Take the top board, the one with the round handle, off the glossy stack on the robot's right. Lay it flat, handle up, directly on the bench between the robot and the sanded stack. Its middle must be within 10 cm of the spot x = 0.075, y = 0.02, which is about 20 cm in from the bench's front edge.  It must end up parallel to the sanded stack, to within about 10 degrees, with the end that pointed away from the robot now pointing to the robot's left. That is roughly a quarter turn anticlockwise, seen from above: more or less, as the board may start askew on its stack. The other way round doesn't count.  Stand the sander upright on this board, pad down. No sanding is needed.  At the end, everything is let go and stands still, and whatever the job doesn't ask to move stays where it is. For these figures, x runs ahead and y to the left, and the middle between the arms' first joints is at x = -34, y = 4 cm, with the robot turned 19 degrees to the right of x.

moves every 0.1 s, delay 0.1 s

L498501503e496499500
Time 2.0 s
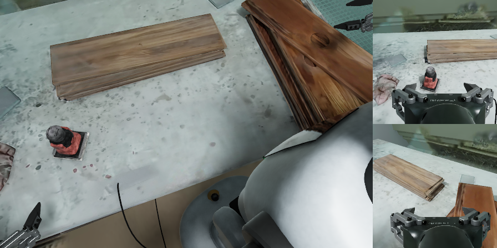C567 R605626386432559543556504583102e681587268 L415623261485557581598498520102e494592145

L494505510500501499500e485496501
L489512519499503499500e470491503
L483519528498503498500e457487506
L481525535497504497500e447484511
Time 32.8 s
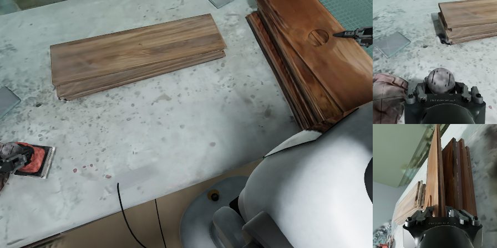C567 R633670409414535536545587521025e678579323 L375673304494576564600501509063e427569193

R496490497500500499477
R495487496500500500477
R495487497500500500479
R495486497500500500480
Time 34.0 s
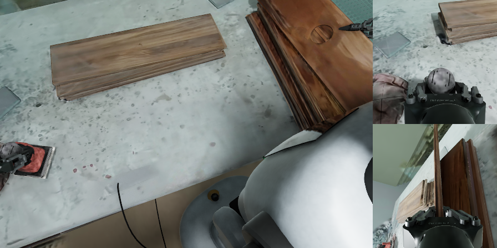C567 R631659406415539535547586519015e683574311 L375673304494576564600501509063e427569193

R495476503502500502490
R496476503
R496474503502500503490
R496476503502500503490
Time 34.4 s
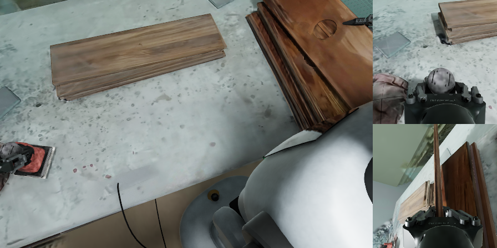C567 R631652406415539535547586519015e684574307 L375673304494576564600501509063e427569193

R496483503501500503490
R496488503
R496490503
R496489503502500502490
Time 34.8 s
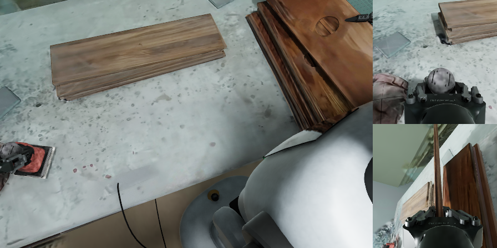C567 R631650406415539535547586519015e684573305 L375673304494576564600501509063e427569193

R496489503502500502490
R497490503502500503490
R497491503501500503490
R497491503
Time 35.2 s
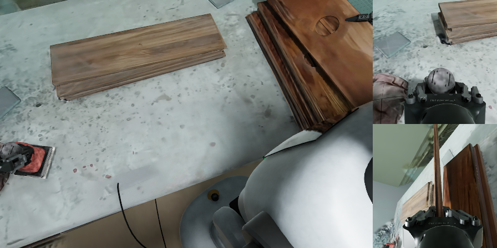C567 R631650406415539536547586519015e684573305 L375673304494576564600501509063e427569193

R496490503
R496490504502500502490
R496490504502500502490
R497492503
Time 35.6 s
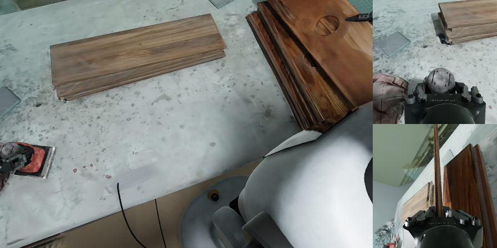C567 R631650406415538535547586519015e684573305 L375673304494576564600501509063e427569193

R498493502
R498493502
R498493502
R498493502
R498493502
R498495502
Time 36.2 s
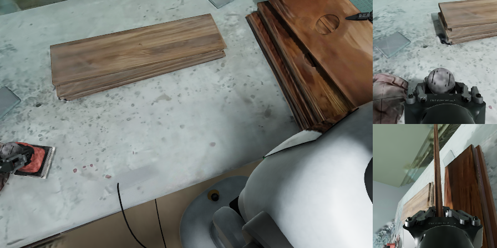C567 R631649406415538536547586520015e684573305 L375673304494576564600501509063e427569193

R498496501
R498496501
R499496501
R499496502
R499496502
R499496501
R499496501
R499496502
R499496502
R499496501
R494496503501499501490e499500504
R481497506501496502490e498500513
R461498509501492502490e495501525
R441498510501488502490e491501536
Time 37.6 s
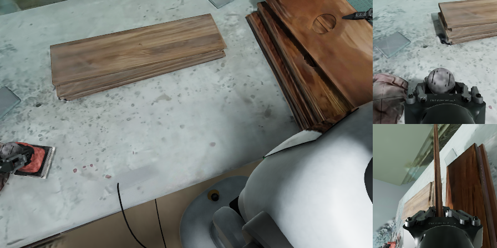C567 R626649408413538533546586522015e683573309 L375673304494576564600501509063e427569193

R423497509502484501490e486500546
R408497504502481501490e479499555
R397498496501478502490e472499561
R389498486501476502490e463499565
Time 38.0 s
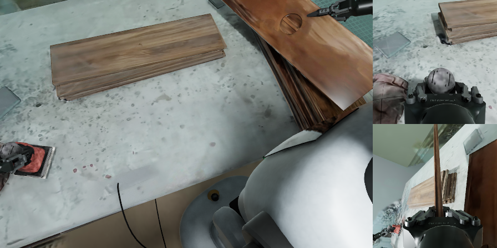C567 R595650411408537513539586533015e676573328 L375673304494576564600501509063e427569193

R384499475502474501490e455499565
R383498463502473502490e447496563
R386497451502473501490e439494560
R392499439502473501490e434493553
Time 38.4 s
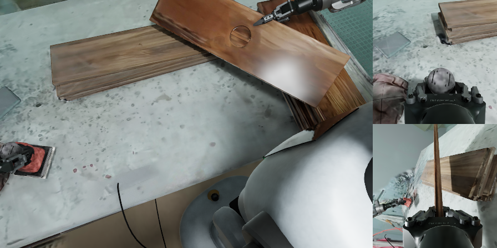C567 R549651400409537480524585546015e657572354 L375673304494576564600501509063e427569193

R401500427502473500490e429492546
R412500420501474500490e426492538
R425501416501474500490e425492530
R437502416502476500490e427492522
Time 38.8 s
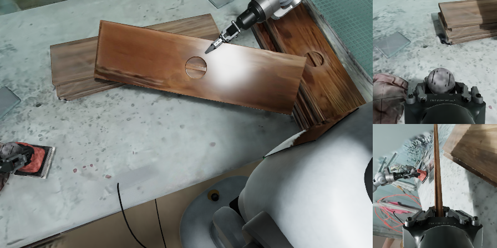C567 R511653371423538449506584554015e629569372 L375673304494576564600501509063e427569193

R450503419502479499490e432492514
R462503425501481499490e439493508
R472503434501483499490e446494503
R481503446501487500490e456495500
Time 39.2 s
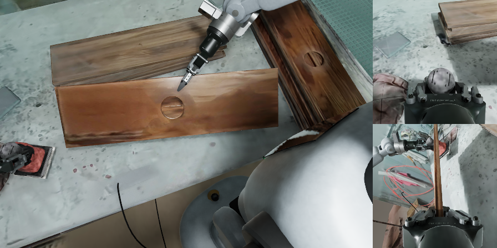C567 R490655336444541428490583555015e601567378 L375673304494576564600501509063e427569193

R488501461501490500490e469495499
R494500477500494500490e482497499
R497499492e493498499
R498498499
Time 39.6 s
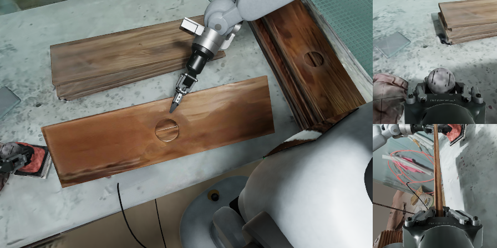C567 R487657326451542424485582555015e591566378 L375673304494576564600501509063e427569193

R498497500
R498496499
R498496500
R499497500
R499497500
R499497500
R499497499
R499497499
R499497500
R499497500
R499497500
R499497500
R499498500
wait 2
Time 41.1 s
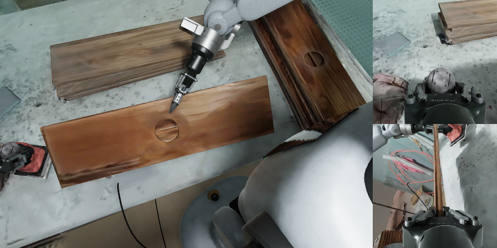C567 R487656326451542424485582555015e590566378 L375673304494576564600501509063e427569193

hold
R499505499
R499511499
R501516499
R502517499e488502499
R501517500e486500498
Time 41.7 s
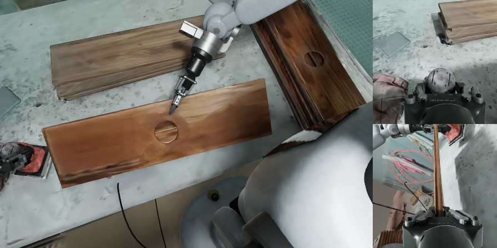C567 R486660326450541424484582555015e588568378 L375673304494576564600501509063e427569193

R501516500
R501516501
R501515499
R501516499
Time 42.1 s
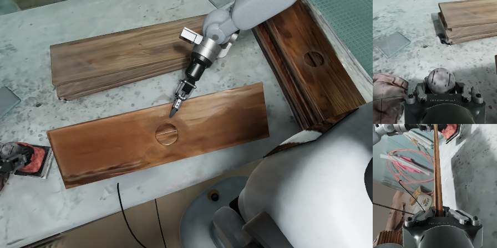C567 R487667326450541424485582555015e584570377 L375673304494576564600501509063e427569193

R501516499e489504498
R502517499e487503498
R502517499
R502517500
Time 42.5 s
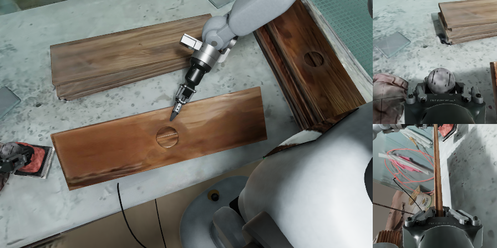C567 R486672326450541424484582555015e580572376 L375673304494576564600501509063e427569193

R501517499
R502517499
R502516499e489505497
R501516499e488504497
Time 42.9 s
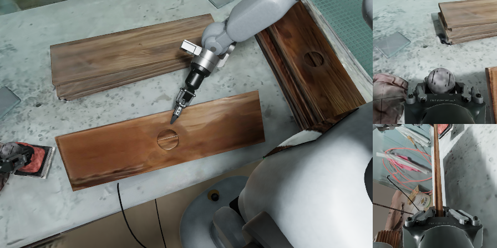C567 R486678326450541424484582555015e578576376 L375673304494576564600501509063e427569193

R501516499
R502512499
R502512499
R502514499
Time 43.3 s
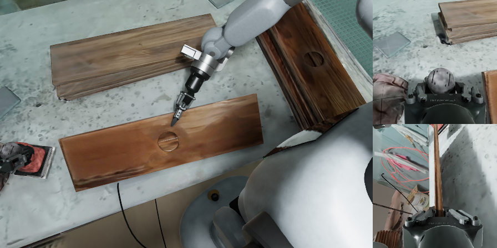C567 R486683326450541424484582555015e574579375 L375673304494576564600501509063e427569193

R502512498
R501512502e490504497
R500514506e489506496
R500514506
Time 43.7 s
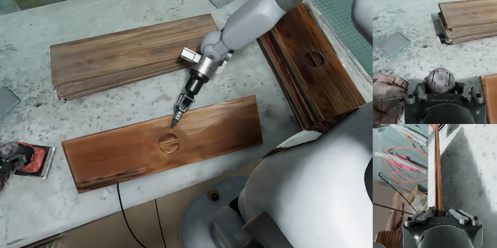C567 R486686326450540423484583553015e572582374 L375673304494576564600501509063e427569193

R501517507502500499517
R502521508503500499517
R503523508503500498513
R504516503
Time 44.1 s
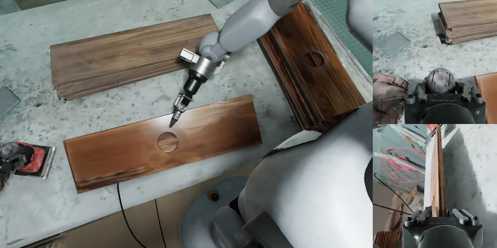C567 R485690329449540424484582554031e570586373 L375673304494576564600501509063e427569193

R504516502501500499509
R504519502501499499509
R504522503502499499506e491511494
R503522503503500499500e491510494
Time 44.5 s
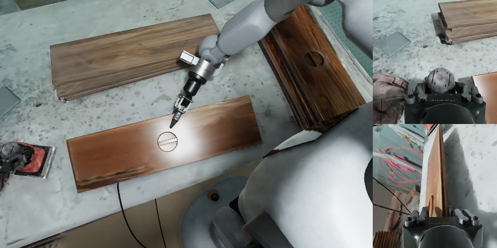C567 R485694330449540424483582554040e569589372 L375673304494576564600501509063e427569193

R503520502503499498500
R503519503504499499508
R503520504506500500508
R504516503505500500505
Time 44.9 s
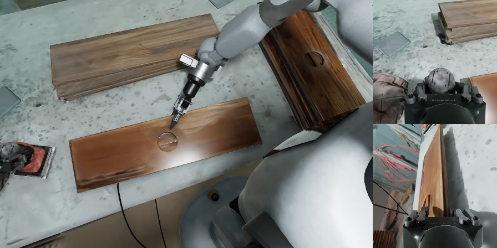C567 R484699331449543425483580558045e566592370 L375673304494576564600501509063e427569193

R505510506504499499500
R504508511504499499500
R502507516504500499500
R502506517504500499500
